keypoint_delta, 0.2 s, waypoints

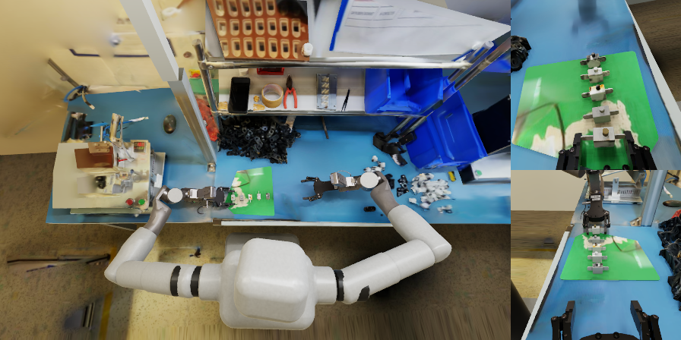R 207 1104 276, -94 35 -5, -6 0 100, 69. L -117 1177 258, 88 47 4, -1 9 -100, 51. Camera 1203, -1 95 32, 100 1 0

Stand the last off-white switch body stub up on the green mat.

R500500500500500495499500504 L495518496508483546503495465
